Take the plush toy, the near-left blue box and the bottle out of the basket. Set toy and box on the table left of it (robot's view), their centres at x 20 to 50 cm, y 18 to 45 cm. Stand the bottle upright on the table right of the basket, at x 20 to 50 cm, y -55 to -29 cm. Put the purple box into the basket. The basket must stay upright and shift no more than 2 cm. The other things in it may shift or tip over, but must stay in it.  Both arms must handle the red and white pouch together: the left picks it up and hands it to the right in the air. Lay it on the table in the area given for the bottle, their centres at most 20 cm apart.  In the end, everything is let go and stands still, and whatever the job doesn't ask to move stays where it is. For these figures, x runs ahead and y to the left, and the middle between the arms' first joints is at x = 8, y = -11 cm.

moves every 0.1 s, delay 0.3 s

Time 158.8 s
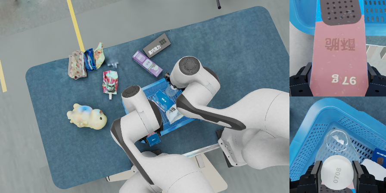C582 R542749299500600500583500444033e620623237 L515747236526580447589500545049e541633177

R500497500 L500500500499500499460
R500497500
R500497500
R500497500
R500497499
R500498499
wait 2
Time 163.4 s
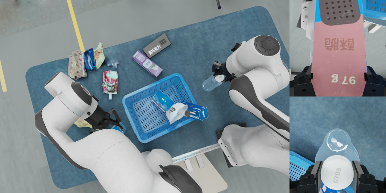C582 R589722303497600497583501445033e647631203 L475719241556562445572497569044e512624204

R537524506503500497490 L483523479495497501490
R534524507503500496490 L485522481495498502490
R529530506503500496490 L488527484495499502490
R523532505503500496490 L491528488496499503490
R518532505502500496490 L493527491496500504490
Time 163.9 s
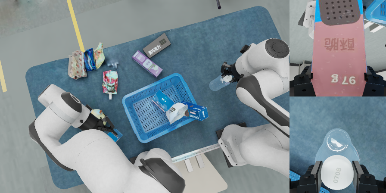C582 R600731305496600497583502444033e648633201 L469728235562557446567497575044e503624207

R514524506502500496490 L494517492496501504490
R512521507501500495490 L494513493496501505490
R511519509501500495490 L494509494497501505490
R510518509500500495490e494489522 L494508494497501506490
R510517509500500495490e494489523 L494507493497501506490
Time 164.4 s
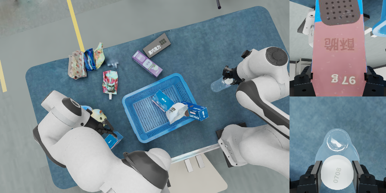C582 R605741304496600500583503444033e647632201 L468739233565554447565496576044e495626210

R509516508500500496490 L494506493497501506490
R506515507500500496490 L494505493497501506490
R505514506500500496490 L494505493497501506490
R504514506500499496490 L493504493497501506490
R504511506500499496490 L493502493497501506490
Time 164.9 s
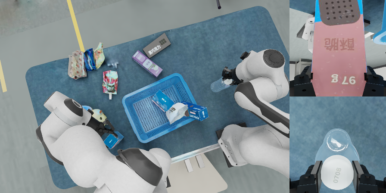C582 R607746305496600500583503444033e646631204 L468744233565554447565496576044e492627212

R504508506500499496490 L493500493497501506490
R504506506500499496490 L493500493497501506490
R504504507500499496490 L493500493497501506490
R503503506500500497490 L493500493497501506490
R501502505 L493500493497501506490
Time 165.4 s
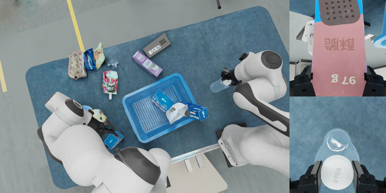C582 R607749305497600500583503444033e645629207 L468746233565554447565496576044e491627212

R500500504 L494500494497501505490
R500499502499502498529 L495500495498501505540
R500499501499501499529 L494499495498501505540
R500499500499501499529 L495499496498501504540
R500499499499500500520 L497498497499501503533
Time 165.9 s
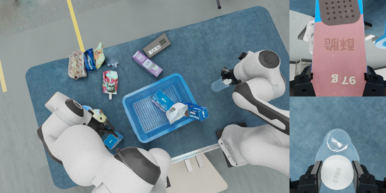C582 R608750306499600501584501445033e644628209 L467746232565554446565498576044e491627212

R501500497499500500507 L502496501500501501520
R501500496 L503496502501501500507
R501500496 L503496502
R500500497 L503496502
L502496501
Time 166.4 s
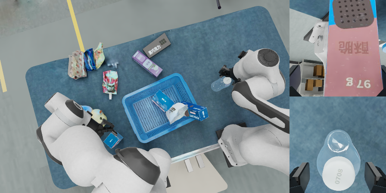C582 R608750307500600500583501444062e644628210 L465747230562556445565502576084e491627212

L502496500
L502496500
L503497500
L503498500
L502499501
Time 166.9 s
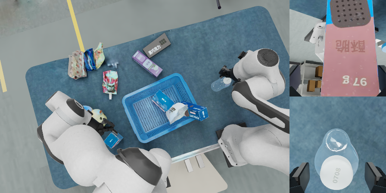C582 R608750306500600500583500444062e644628210 L465746231561556444566503575085e491627212

L502500501
L501500502
L501500502
L501501502
L501501502
hold
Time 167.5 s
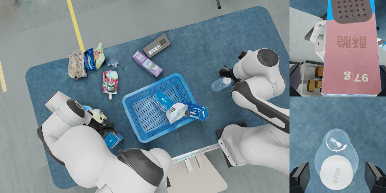C582 R608750306500600500583500444062e644628210 L466746230561556444566503575085e492627212

hold
hold
hold
R500493499 L496498503
R500487499 L493495506
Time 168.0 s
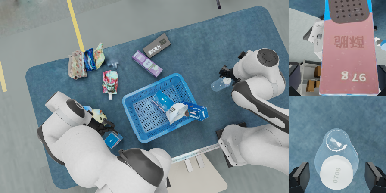C582 R608750307500600500583500444062e644628210 L466746231562556445566502575085e492627212

R499473499 L485487513
R498460501 L477480520
R498459503 L476480522
R488457507501497501512 L472475530
R479459509501493500512 L470471537
R466471512500488500510 L471470542
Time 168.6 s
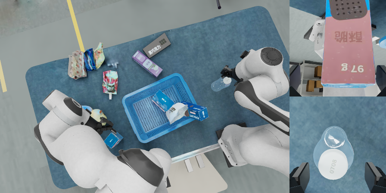C582 R608744305500600499583499445062e646630205 L464742233561557445566502575085e492627212

R457481516500484500500 L473470545
R457492517499484499500 L477474542
R455500519497483498500 L484485531497500499500
R453505523497483498500 L490495520496499499500
R452507526497482498500 L494502512496499500500
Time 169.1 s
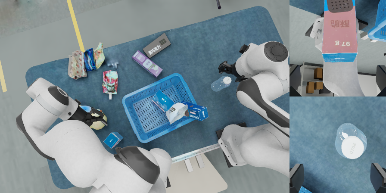C582 R600731307498600503589503454074e650633203 L455730244561558446566500575085e490627213

R449509529497482498500 L496504508496498500500
R448509529497482498500 L497504507496498500500
R448509529498482498500 L496502507496498500500
R447509529498482498500 L496502506497499500500
R446510529498481498500 L497502505
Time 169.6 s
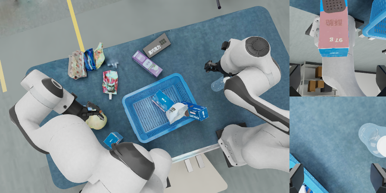C582 R585729311498600502597502474074e647628214 L453727248561557446567499575085e486629216

R447510528498482499500 L498501503
R446511528498482499500
R445511528498482499500
R446512528498482499500 L500498498
R445512528499482499500 L500499498
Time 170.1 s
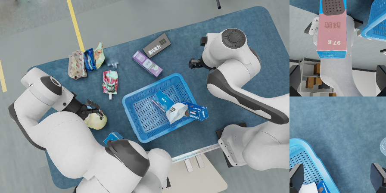C582 R568729316499600501600501497074e638624227 L452728250562556445565501576085e484630217

R445513529499482499500 L500499498
R446513528499482499500 L500499498
R445516528498481499500 L500499498
R444518528498481499500 L500499498
R448520527498482499500 L500499497
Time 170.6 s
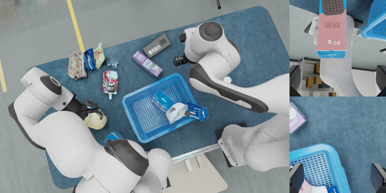C582 R551729322499600502598500519074e627623238 L452728251563555445565501576085e483630218

R449526526498482499500 L500499498
R450531525498481499500 L500499498
R454533523498482499500 L500499498
R455539523498482499500 L500499497
R456544523498482499500 L501499497
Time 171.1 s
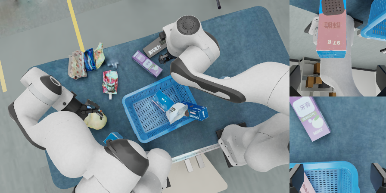C582 R535730327499600502591500541074e615625248 L452728251563555445565501576085e483630218

R459546523498483500500 L501500497
R460550522498483500500 L501501497
R461553522499483500500 L501501497
R463553521499483500500 L501502497
R468558519499486500500 L500502498
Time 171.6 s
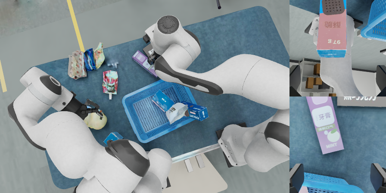C582 R522739331500600501579499561074e603630257 L452727251562556445565501576085e484630217

R473560518499488500500
R479560517499491500500
R485549516499493500500
R489544514500496500500
R492539513
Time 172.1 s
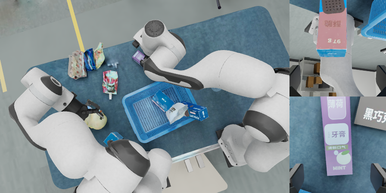C582 R512753334500600500567500574074e594637265 L452727250562555445565502576085e484630217

R494537512
R495535511
R496534510
R496532510
R496531510
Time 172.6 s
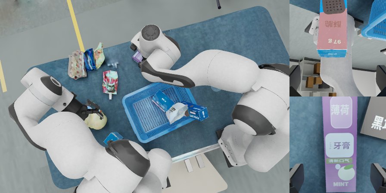C582 R510763335500600500565500576074e589642269 L452727250562556445565502576085e484630217

R496530510
R497529510
R497528510
R497526510
R497523510
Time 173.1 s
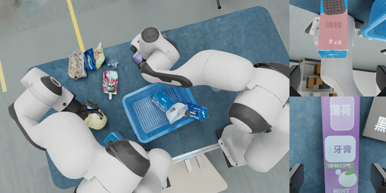C582 R510768335500600500565500576074e587644270 L452727250562556445566502575085e484630217

R497521510
R497520510
R497520510
R498519510
R499516508
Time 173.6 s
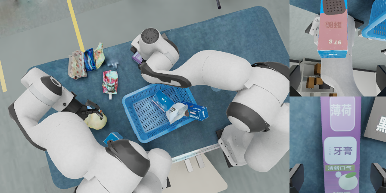C582 R510770336500600500565500576074e586645271 L452727250562556445566501575085e484630217

R500510505
R500503502
R500497500
R500494498
R501494497
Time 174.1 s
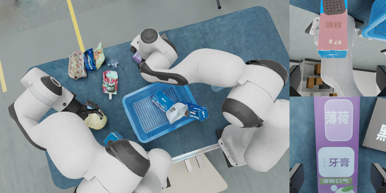C582 R509776338500600500564500577074e584648274 L452727250562556445566501575085e484630217

R503496497
R504496497
R504496497
R504497497
R505498497
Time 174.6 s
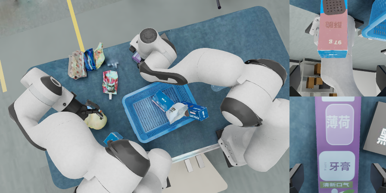C582 R508776339500600500564500577074e584649274 L452727250562556445566501575085e484630217

R505499497
R505500497
R503500498
R502500499
hold
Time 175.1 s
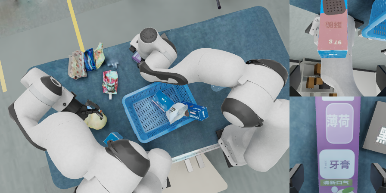C582 R508775338500600500564500577074e584648274 L452727250562556445566501575085e484630217

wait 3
R500503501
R500505501
R500512501
R500518501
R499518501
R497521503
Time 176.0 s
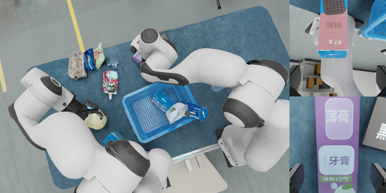C582 R509775338500600500564500577074e584648274 L452727250562556445566501575085e484630217

R495522504
R494522505
R494521505
R494520505
R494519506
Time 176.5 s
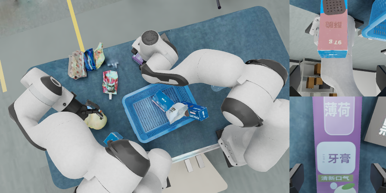C582 R511778336501600499564500577074e584648274 L452727250562556445566501575085e484630217

R494518506
R493515506
R493513506
R493510506
R493509506
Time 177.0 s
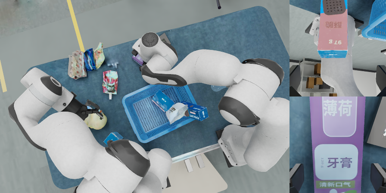C582 R511782336501600499564500577074e583650275 L452727250562556445566501575085e484630217

R493509506
R493509506
R494509506501500501460
R494507505500500501460
R495504504500500501460
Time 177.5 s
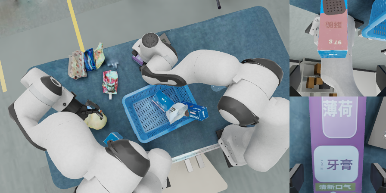C582 R511783336501600499564500577074e582651276 L452727250562556445566501575085e484630217

R496501503500500500460
R498500502500500500460
R498500502500500500460
R498500501500500500460
hold
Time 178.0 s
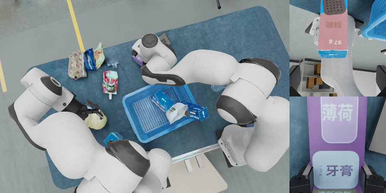C582 R510785337500600500564500577046e582652276 L452727250562556445566501575085e484630217

hold
R499492501
R499484500
R500469500
R502455499
R504444497
R506436495
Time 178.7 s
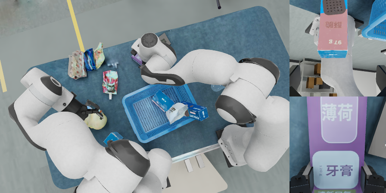C582 R509784339500600501564500577046e582651276 L452727250562556445566501575085e484630217

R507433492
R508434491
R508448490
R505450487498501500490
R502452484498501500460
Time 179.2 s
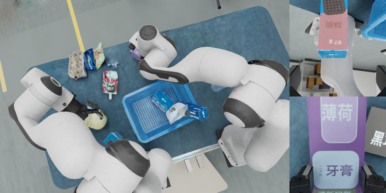C582 R508769340500600501564499577046e585647273 L452727250562556445566501575085e484630217

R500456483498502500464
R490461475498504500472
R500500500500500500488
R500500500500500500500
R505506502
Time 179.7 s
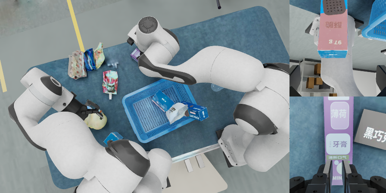C582 R507753339499600502564499576007e590641269 L452727250562556445566501575085e484630217

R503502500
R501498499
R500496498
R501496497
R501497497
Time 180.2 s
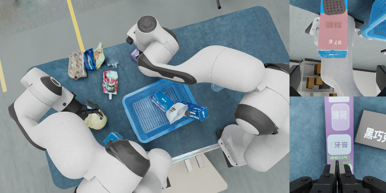C582 R506752340499600502565499576001e590641269 L452727250562556445566501575085e484630217

R502498496
R502498496
R503504496499499500540
R504511496499499500540
R506525495499498500540
R508537495499498500540
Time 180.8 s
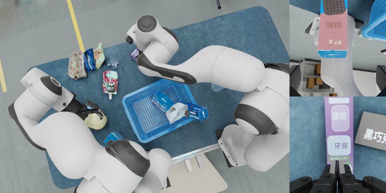C582 R506752340499600502565499576003e590641269 L452727250562556445566501575085e484630217

R508544496499498500540
R508543497498499500531
R508536499499499500518
R506528500499499500505
R505521500
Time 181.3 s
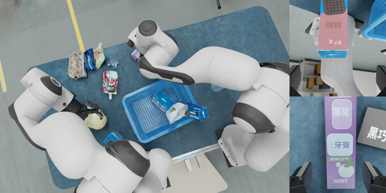C582 R507760339500600501564499577063e589643270 L452727250562556445566501575085e484630217

R505516500
R504514500
R504513500
R505513500
R505513499
